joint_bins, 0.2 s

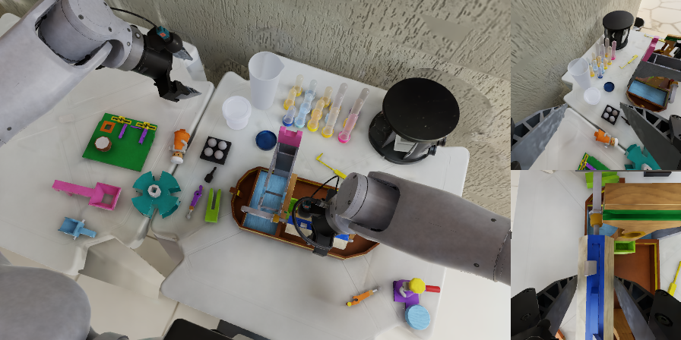R joints -7 -55 -33 -101 51 37 21, 324 -43 100, -1 26 -97, 100 5 0, 46. L joints 46 -20 -46 -89 -29 32 -53, 498 299 290, 45 -42 -79, -81 -56 -16, 82. Camera 100 12 897, 37 13 -92, 34 -94 0

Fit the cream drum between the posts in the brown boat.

128 127 128 131 128 127 129 0 128 128 128 128 128 128 128 255
